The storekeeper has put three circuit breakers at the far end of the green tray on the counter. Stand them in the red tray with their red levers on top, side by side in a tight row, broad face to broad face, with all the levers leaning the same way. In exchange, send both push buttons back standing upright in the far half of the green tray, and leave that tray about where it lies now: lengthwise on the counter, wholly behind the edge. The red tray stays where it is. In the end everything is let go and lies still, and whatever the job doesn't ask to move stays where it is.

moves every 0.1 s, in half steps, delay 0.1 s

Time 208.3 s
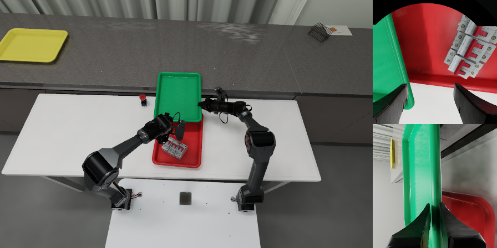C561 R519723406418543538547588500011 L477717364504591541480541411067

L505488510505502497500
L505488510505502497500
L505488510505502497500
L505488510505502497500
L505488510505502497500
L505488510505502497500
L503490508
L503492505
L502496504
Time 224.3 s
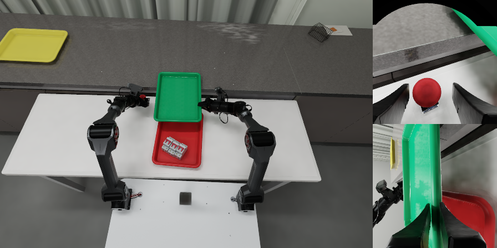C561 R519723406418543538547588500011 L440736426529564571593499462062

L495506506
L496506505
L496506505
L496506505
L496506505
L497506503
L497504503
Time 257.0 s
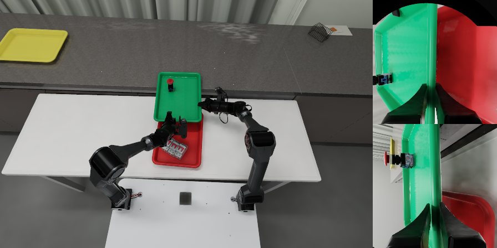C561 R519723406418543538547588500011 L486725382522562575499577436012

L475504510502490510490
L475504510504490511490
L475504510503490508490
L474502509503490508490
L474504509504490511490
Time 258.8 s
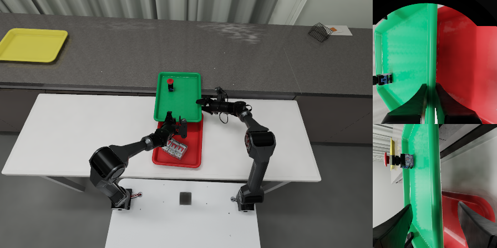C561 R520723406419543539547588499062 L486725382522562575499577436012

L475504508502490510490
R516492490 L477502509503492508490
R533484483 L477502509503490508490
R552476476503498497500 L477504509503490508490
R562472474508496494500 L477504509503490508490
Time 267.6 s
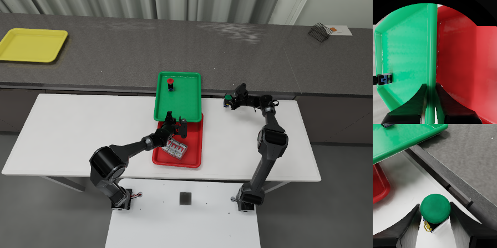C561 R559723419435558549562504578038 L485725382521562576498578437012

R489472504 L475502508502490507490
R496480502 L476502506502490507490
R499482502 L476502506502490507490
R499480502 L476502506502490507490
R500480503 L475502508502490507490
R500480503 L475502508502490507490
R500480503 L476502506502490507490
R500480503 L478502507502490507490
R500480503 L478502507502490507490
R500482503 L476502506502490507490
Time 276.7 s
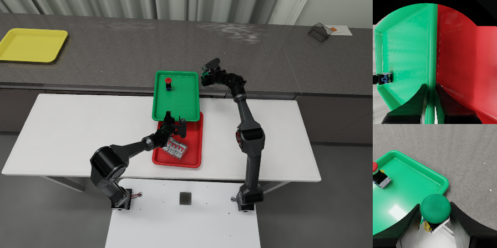C561 R526699435452559564580499560038 L483725383517561577498578438012

R440496509506504502490
R427500508506504502490
R438498508506504502490
R451500505506502502490
R461498506509502502490
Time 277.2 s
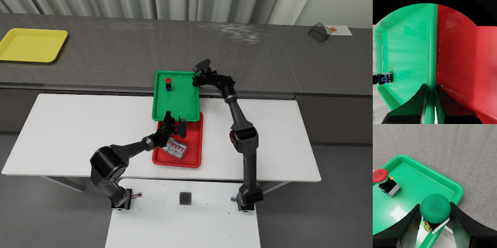C561 R512701435450559564579501561038 L483725383517561577498578438012

R469496508509502502490
R474496506509504502490
R479498506507504501490
R485496505507502501490
R488498505
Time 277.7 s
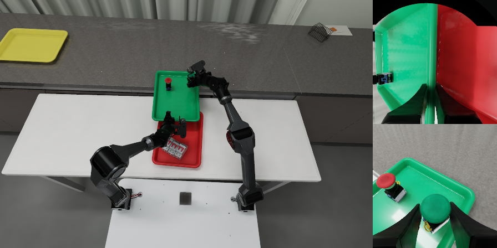C561 R507703436449557565579501561038 L483725383517561577498578438012

R486502504
R485500503
R486498504
R492494503
R499494504
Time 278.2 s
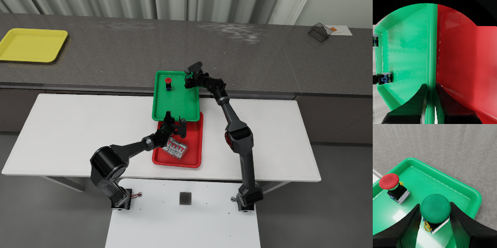C561 R504704435449557564579502561038 L483725383517561577498578438012

R502492504
R503490505506502500490
R503490505506502500490
R505490504506504500490
R505490504506504500490
R505488504
R505484504506502500490
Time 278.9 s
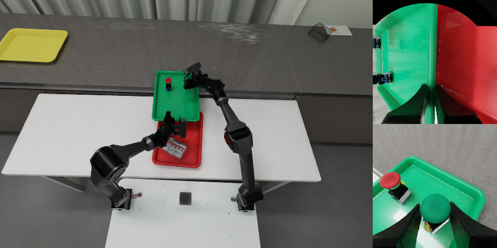C561 R503706435449557564579502561038 L483725383517561577498578438012

R503484505506502500490
R505484504506502500490
R505484504506502500490
R505484504506502500490
R506488505506502500490
R508494507506502500490
R508496507506504500490
R508496507506504500490
R508492507506504500490
R508486507507502498490
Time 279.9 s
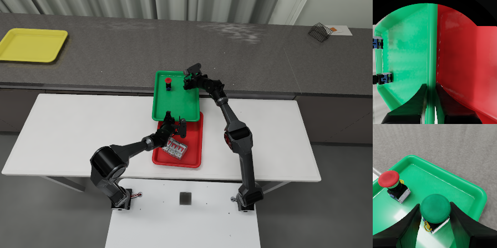C561 R503707435449557564579503561038 L483725383517561577498578438012

R506484505507502498490
R506484505507502498490
R506484505507502498490
R506484505507502498490
R508484507507502498490
R506484505506502500490
R506486505
R505486504
R505486504
R505486504
R506486505
R505486504
R505486504
R505488504
R505488504
R505488504
R505488504
R505488504
R506488502
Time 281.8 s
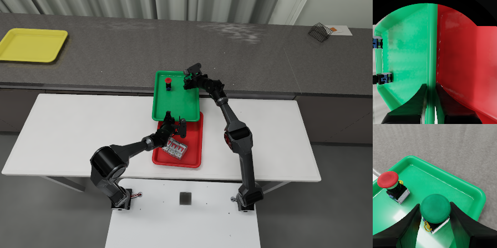C561 R503706436449557565579502561038 L483725383517561577498578438012

R506490502
R504492501
R503494500
R503494500
R503494500
R503494500
R503494500
R503496500
R503496500
R503496500
R503496500
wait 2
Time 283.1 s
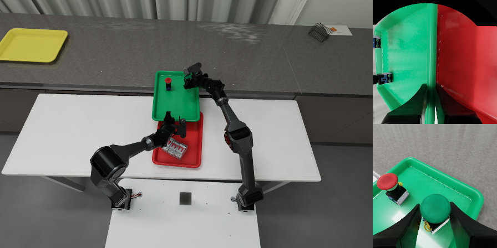C561 R504705436449556566580501560038 L483725383517561577498578438012

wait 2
R492508501
R484516500
R479520500
R477528499
R477534499
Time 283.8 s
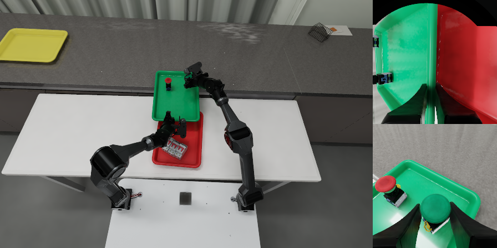C561 R503705437450554568580499560038 L483725383517561577498578438012

R479538497
R483540498
R487540497
R489534498
R490528497
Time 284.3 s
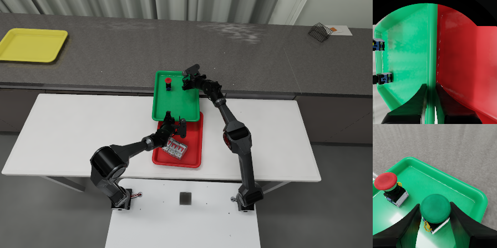C561 R502709437450555567580500560038 L483725383517561577498578438012

R488518495
R488516495
R488514495
R488514495
R488514495
R488514495
R490514497
R491514498
R491514498
R491514498
R491512498
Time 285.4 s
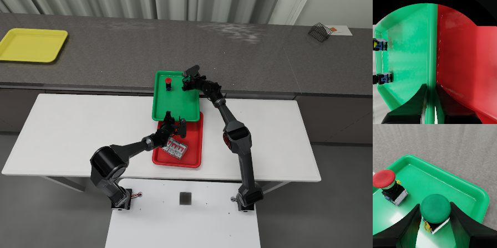C561 R502710437450555567580500560038 L483725383517561577498578438012

R493512496
R494508498
R494506498
R494506498
R494506498
R494506498
R494506498
R494506498
R496506499
R496506499
R494506498
R494506498
R494510498
R496512499
R496512499
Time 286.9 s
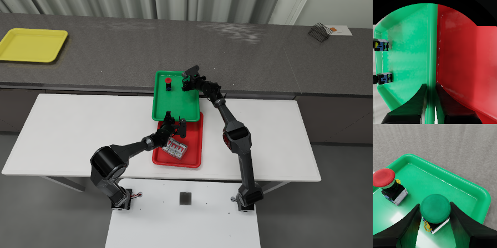C561 R502711437450555567580500560038 L483725383517561577498578438012

R494510498
R495510496
R495510496
R497510497
R494506498
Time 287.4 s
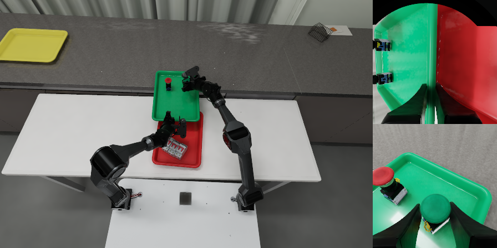C561 R502712437450555567580501560038 L483725383517561577498578438012

R494504498
R494504498
R496504499
R496504499
R496504499
R494504498
R494504498
R494504498
R496504499
R496504499500500500526
R497504497500500500526
R497504497500500500522
R497506497
R497504497
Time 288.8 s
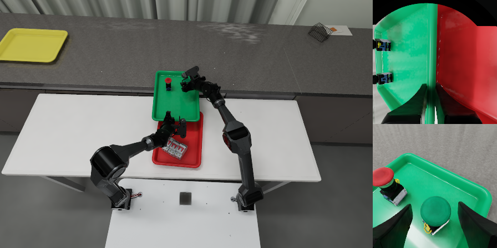C561 R501712437450555567580500559062 L483725383517561577498578438012

R498504496
R498504496
R497504497
R495504496
R505498485
R512494476
R520484467
R524474463498498499500
R537472463
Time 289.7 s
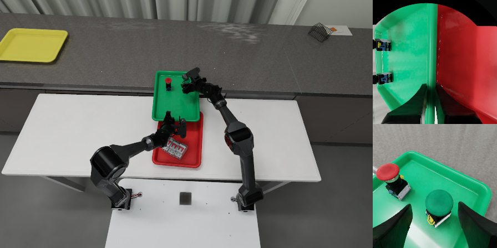C561 R503708431449555566580500561062 L483725383517561577498578438012

R551476465
R568484466
R577488469494500498500
R570494473
R559500471494500498500
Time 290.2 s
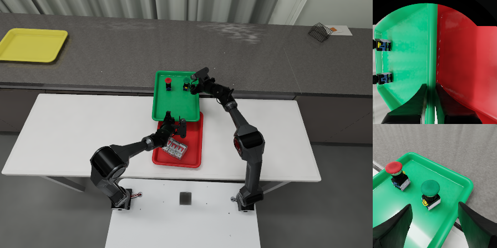C561 R515701426450554568580499560062 L483725383517561577498578438012

R546510468493498499500
R536516470490496499500
R529518475490496499500
R524522478490496499500
R512526484490496499500
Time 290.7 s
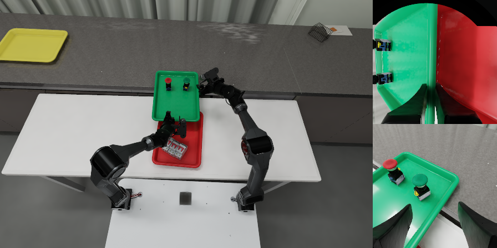C561 R524698422451553569581498559063 L483725383517561577498578438012

R509528484490496499500
R507528482489496501500
R510528482489496501500
R512526484489496501500
R512526484489496501500
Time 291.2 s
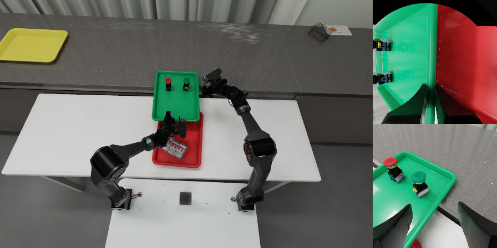C561 R527697420451553569581497559063 L483725383517561577498578438012

R506530484489496501500
R500532487489496501500
R496534489489496501500
R497532492489496501500
R498532493489496501500
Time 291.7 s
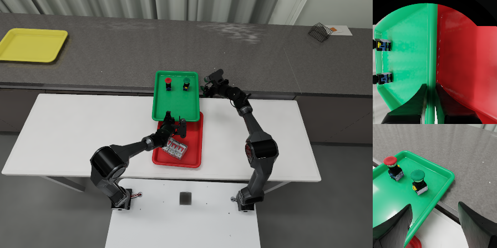C561 R527696419451553569581497559063 L483725383517561577498578438012

R497532495489496501500
R497530495489496501500
R497530495487496502500
R495532493487496502500
R495532493487496502500
R495530493489496501500
R495532493489496501500
R495532493487496502500
R495532493489496501500
R495532493489496501500 L500498513
R495532493489496501500 L502496525
R495532493489496501500 L505494546
R495532493489496501500 L508492562
R497530495489496501500 L511490576
R497524497492496501500 L514488576
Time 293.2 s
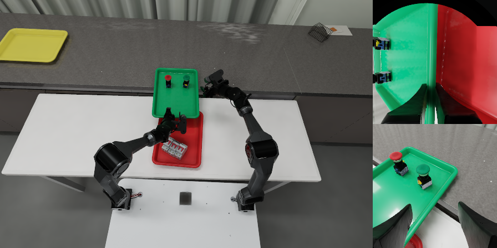C561 R527698418450554568580499560063 L483726391515562577498578437012

R498518499494498500500 L516486561
R498512499 L517484551503504497490
R498512499 L518484547504506495490
R498512499 L519482543503508497490
R499510502 L523478544505508494490
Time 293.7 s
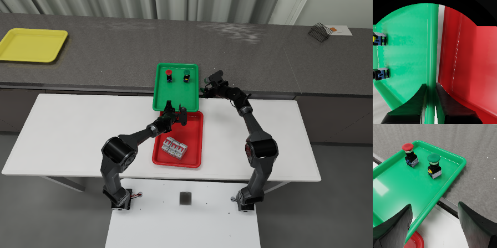C561 R527699418450555567580499561063 L481727400510565576496576435012

R499508502 L529474543506508490490
R499508502 L535472536507506485490
R499508502 L538466538508506481490
R499508502 L541462541511506478490
R499508502 L544458543511508475490
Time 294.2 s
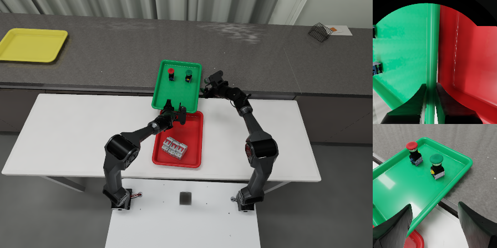C561 R527699418450555567580499561063 L479730402505567574490574433013

R499508502 L547454546513508472490
R499506502 L550450546513506469490
R500504500 L553446543513506466490
L555442540514506465490
L557438538516506463490
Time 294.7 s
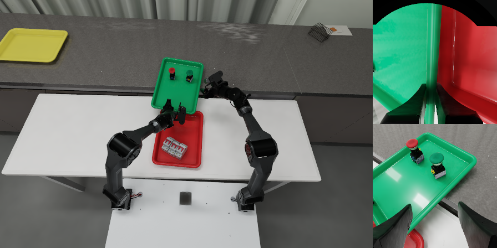C561 R527700418450556566580500561063 L477732404503569572487572432013

L558438537517506462490
L558436537517506462490
L558436537517506462490
L558436537517506462490
L558436537517506462490
L558436537517506462490
L558436537517506462490
L558436537517506462490
L558436537517506462490
L558436537517506462490
L500500500500500500490
hold
L505494504
L509492505
L509492505502500494490
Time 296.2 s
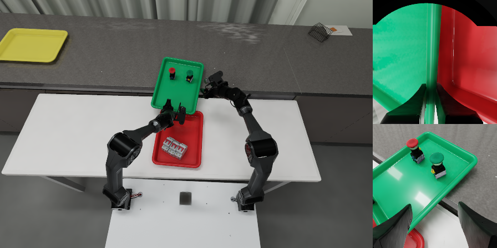C561 R527700418450556566580500561063 L477732404502569572486572432013

L509492505502500494490
L527476505506504481490
L558442503510508458490
L572424502513510448490
L570428502512510452490
L560436504513510464490
L553442503513510472490
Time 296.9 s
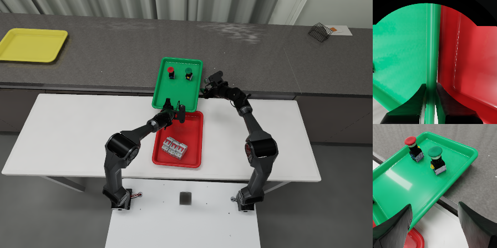C561 R527700418450556566580500561063 L479730404509568572494573432013

L550446503512510474490
L550446503511510475490
L549446505511510475490
L549446505512510476490
L549446505512510476490
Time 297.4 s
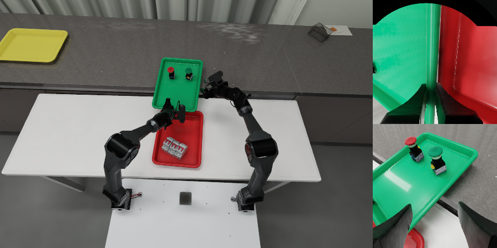C561 R527700418450556566580500561063 L479730403509569572494573432013

L549448505512508474490
L549446505512508474490
L549448505511508475490
L549448505512510476490
L549446505512510476490
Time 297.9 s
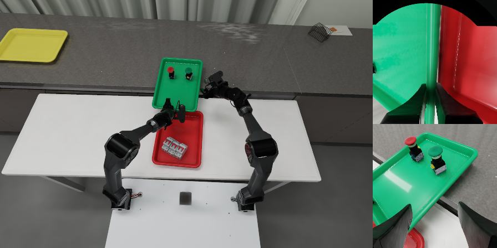C561 R527700418450556566580500561063 L479730403509569572494573432013

L549446505512510476490
L500500500500500500490
hold
L506494500
L514490502502498489490
L529474504505500478490
L553448506512504465490
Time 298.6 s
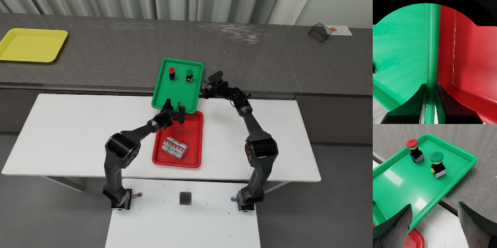C561 R527700418450556566580500561063 L478731403506569572488572432013

L566436506514506459490
L561440505513506461490
L556442506512508468490
L550444506512510474490
L550446506512510474490
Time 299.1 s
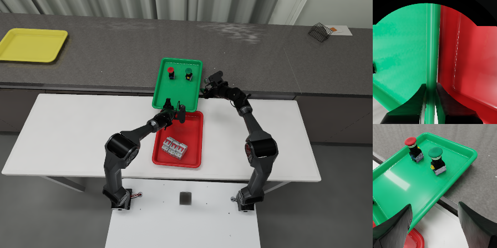C561 R527700418450556566580500561063 L479730403509569572494573432013

L550446506512510474490
L550446506512510474490
L550446506512510474490
L550446506512510474490
L550446506512510474490
L550446506514510475490
L550446506514510475490
L550446506512510474490
L549446505512510476490
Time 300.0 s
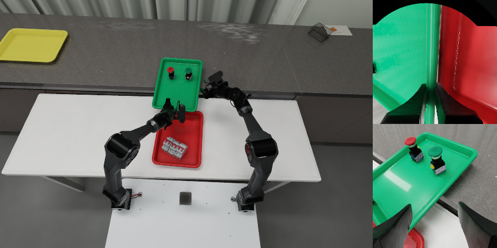C561 R527700418450556566580500561063 L479730403509568572495573432013

L549446505512510476490
L500500500500500500490
hold
L504494501
L514490502502498489490
L517488502503498484490
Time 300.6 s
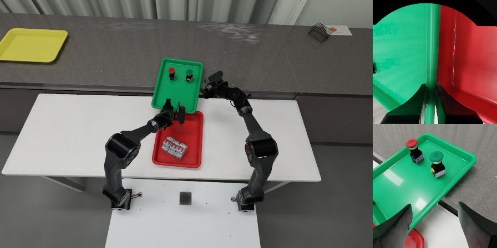C561 R527700418450556566580500561063 L478731403506569572488572432013

L529474504505500478490
L553448506512504465490
L566434506512506458490
L563438507513506461490
L557440507513508466490
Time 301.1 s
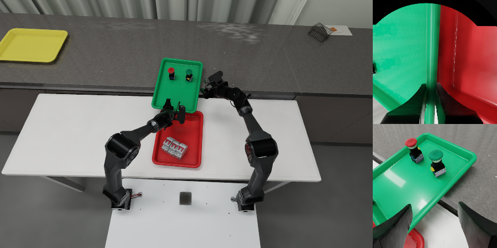C561 R527700418450556566580500561063 L479730403508569572492573432013

L553444506512508471490
L550446506512510474490
L550446506512510474490
L550446506512510474490
L550446506512510474490
L550446506512510474490
L550446506512510474490
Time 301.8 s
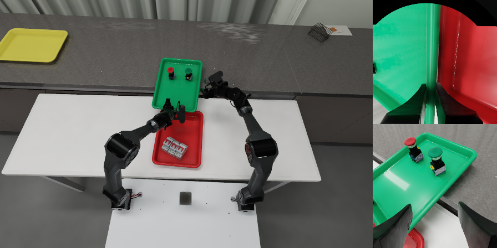C561 R527700418450556566580500561063 L479730403509568572495573432013

L547450506511510478490
L544452507511510481490
L542454507511510481490
L542454507511510481490
L542454507511510481490
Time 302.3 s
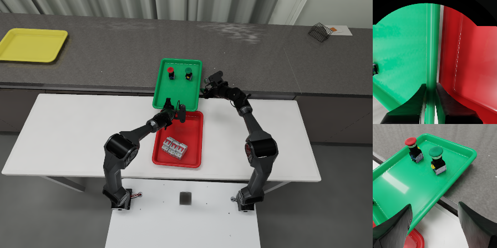C561 R527700418450556566580500561063 L480729403511568573496574432013

L540456505510508482490
L539458507510508482490
L539458507510508482490
L539458507510508482490
L539458507510508482490
L539458507510508482490
L537462506509508484490
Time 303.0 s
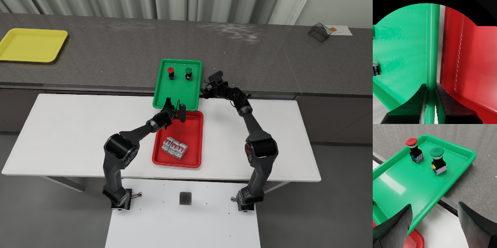C561 R527700418450556566580500561063 L481728404513567573498574433012

L530468505508508488490
L521478503507506492490
L517484502505506497490
L516486500505506497490
L516486500504506498490
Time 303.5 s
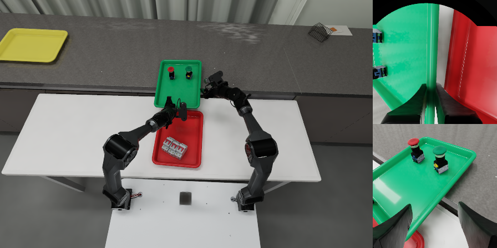C561 R527700418450556566580500561063 L483726404516565574501575434012

L516486500504506498490
L514486499504506498490
L514488499504506498490
L513488500504506498490
L514488499504506498490
L514488499504506498490
L514488499504506498490
L516486500504506498490
L516488500504506498490
L513488500504506498490
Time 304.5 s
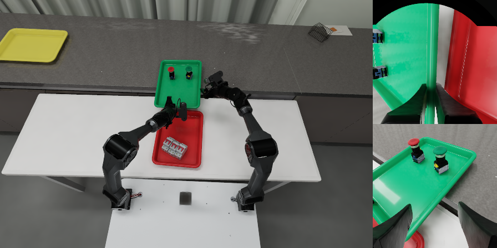C561 R527700418450556566580500561063 L484725404517564575501576435012

L513490500504506498490
L508496499
L507500498
L505500497
L505500497
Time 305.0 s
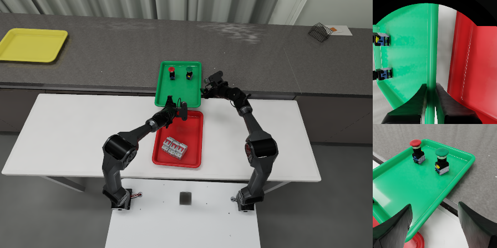C561 R527700418450556566580500561063 L485724405518563575500576436012

L506500511
L509498523
L511496546502500501490
L506498561
L501502548
L493502544
L492502540499496502490
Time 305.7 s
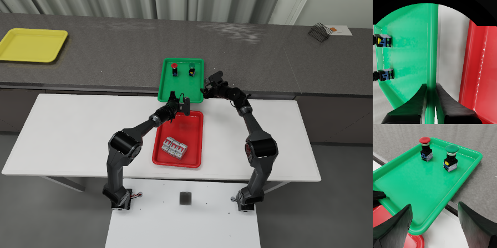C561 R527700418450556566580500561063 L488723413520562576500577436012

L490502542
L491504538
L491504532
L490504521
L490504518
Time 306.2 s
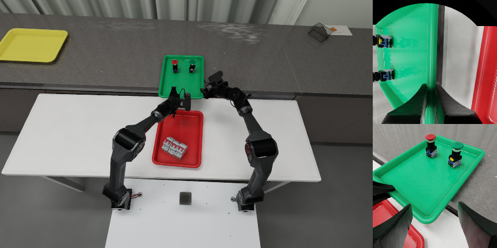C561 R527700418450556566580500561063 L489723419519562576499577437012

L489504519498494499490
L489504522498494499490
L489504522498494499490
L489502519
L487504512
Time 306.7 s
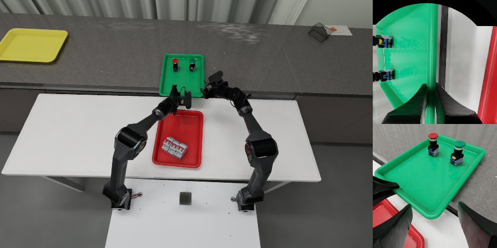C561 R527700418450556566580500561063 L490723422518562576499577437012

L488502508
L486504507
L486502507
L488502505
L486504504
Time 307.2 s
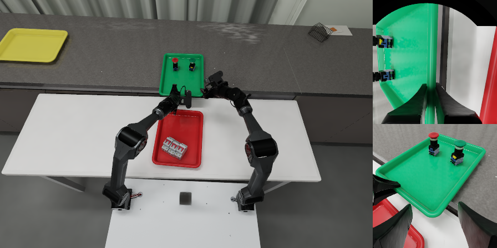C561 R527700418450556566580500561063 L490723423518562576499577437012

L486504504
L488504505
L486504504
L486504504
L488504505
L486504504
L486504504
L486502517
L484502531500494497490
L482500548500494497490
L482500558500492497490
L480498567500492497490
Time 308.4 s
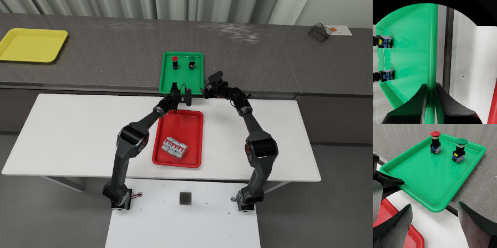C561 R527700418450556566580500561063 L489724430517562577500578437012

L481496565500492497490
L480494554500494497490
L482492545498494496490
L482490540498494496490
L483490535500494497490
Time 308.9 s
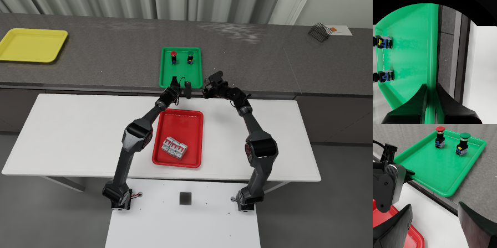C561 R527700418450556566580500561063 L489725440515562577501577437012

L483490525
L483490523
L485488521
L483488523
L483488520
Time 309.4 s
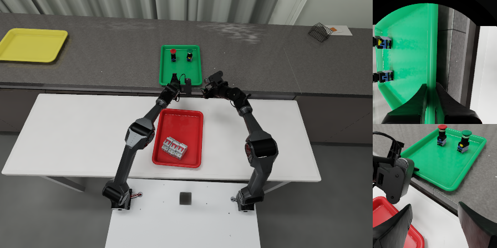C561 R527700418450556566580500561063 L488725444514563577501577437012

L484488518501496496490
L484488515501496496490
L485488511
L485488508
L486486507
